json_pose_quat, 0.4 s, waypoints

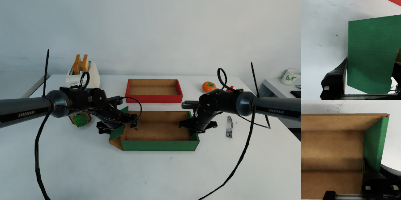R 316 -162 45, 13 0 -99, -1 -100 0, 8. L 313 127 72, 19 -27 -94, 2 -96 28, 99. Camera 15 32 512, 73 -2 -68, -1 -100 2
{"right": {"position": [0.316, -0.162, 0.045], "rotation": [0.001, 0.998, -0.004, 0.064], "gripper": 0.008}, "left": {"position": [0.313, 0.127, 0.072], "rotation": [0.139, 0.986, 0.025, 0.091], "gripper": 0.099}}

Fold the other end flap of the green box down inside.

{"right": {"position": [0.322, -0.162, 0.048], "rotation": [0.001, 0.997, -0.004, 0.081], "gripper": 0.000}, "left": {"position": [0.313, 0.095, 0.100], "rotation": [0.331, 0.939, 0.040, 0.087]}}
